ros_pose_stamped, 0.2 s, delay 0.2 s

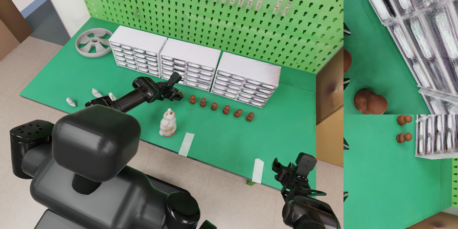R 395 -562 194, 76 2 -64, 3 -100 0, 53. L 667 21 40, 59 -38 -72, -54 -84 0, 54. Camera -16 -218 1040, 46 20 -87, 39 -92 0
right_pose: {position: {x: 0.3954, y: -0.5620, z: 0.1943}, orientation: {x: -0.907, y: -0.013, z: -0.422, w: 0.007}}
right_gripper: {position: 0.0526}
left_pose: {position: {x: 0.6668, y: 0.0207, z: 0.0400}, orientation: {x: 0.888, y: -0.261, z: 0.362, w: 0.106}}
left_gripper: {position: 0.0537}

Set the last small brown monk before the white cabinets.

right_pose: {position: {x: 0.3954, y: -0.5618, z: 0.1943}, orientation: {x: -0.906, y: -0.013, z: -0.422, w: 0.006}}
right_gripper: {position: 0.0536}
left_pose: {position: {x: 0.6612, y: 0.0239, z: 0.0489}, orientation: {x: 0.888, y: -0.262, z: 0.363, w: 0.107}}
left_gripper: {position: 0.0540}
